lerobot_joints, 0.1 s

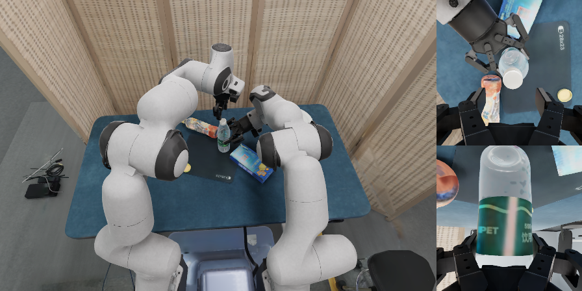R joints 14 47 -10 -89 68 96 -3, 598 21 114, -30 84 -45, -94 -34 0, 59. L joints -13 17 -7 -98 2 115 44, 607 31 283, 1 -1 -100, -94 34 -1, 59. Camera -165 7 1128, 57 3 -82, 5 -100 0
{"right_j1.pos": 13.8, "right_j2.pos": 46.8, "right_j3.pos": -10.0, "right_j4.pos": -89.2, "right_j5.pos": 67.7, "right_j6.pos": 95.9, "right_j7.pos": -3.4, "right_grip.pos": 70, "left_j1.pos": -13.4, "left_j2.pos": 17.2, "left_j3.pos": -7.5, "left_j4.pos": -97.8, "left_j5.pos": 2.0, "left_j6.pos": 115.4, "left_j7.pos": 43.6, "left_grip.pos": 70}

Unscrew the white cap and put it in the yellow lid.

{"right_j1.pos": 13.4, "right_j2.pos": 48.8, "right_j3.pos": -9.3, "right_j4.pos": -86.9, "right_j5.pos": 69.3, "right_j6.pos": 95.2, "right_j7.pos": -4.0, "right_grip.pos": 23, "left_j1.pos": -13.5, "left_j2.pos": 18.1, "left_j3.pos": -7.5, "left_j4.pos": -96.4, "left_j5.pos": 2.7, "left_j6.pos": 114.2, "left_j7.pos": 43.0, "left_grip.pos": 70}
